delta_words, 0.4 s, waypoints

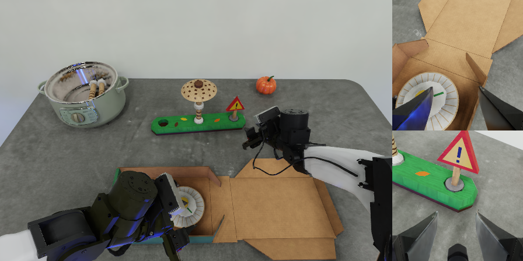R 179 533 470, -35 51 79, 88 -11 46, 39. L -19 479 170, 62 71 35, 42 8 -90, 48. Camera 605, 0 76 65, 100 0 0

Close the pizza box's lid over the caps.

R right 29 down 5 near 48 tipnear 12 ccw 26 tipright 14 open 5 L right 120 down 31 near 26 tipnear 5 cw 13 tipleft 9 open 1
